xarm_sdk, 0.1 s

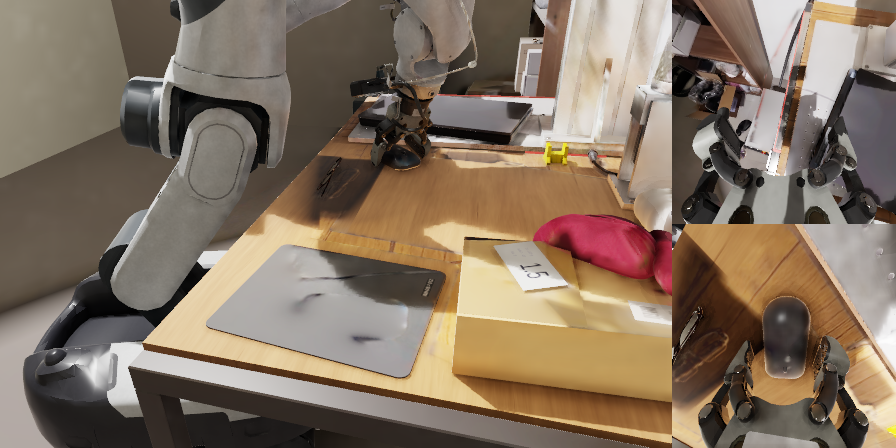R 250 -160 8, -18 34 -92, 88 47 0, 86. L 451 261 190, 79 -8 -61, -12 -99 -3, 121. Camera 96 -1024 325, 4 89 -46, 100 -6 -4
right.set_servo_cartesian([249.7, -160.0, 8.1, 179.9, -22.4, 118.1])
right.set_gripper_position(605)
left.set_servo_cartesian([451.0, 260.6, 189.9, -176.9, -52.6, -9.6])
left.set_gripper_position(850)

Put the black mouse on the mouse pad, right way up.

right.set_servo_cartesian([250.5, -163.1, 7.2, 180.2, -22.1, 117.9])
right.set_gripper_position(517)
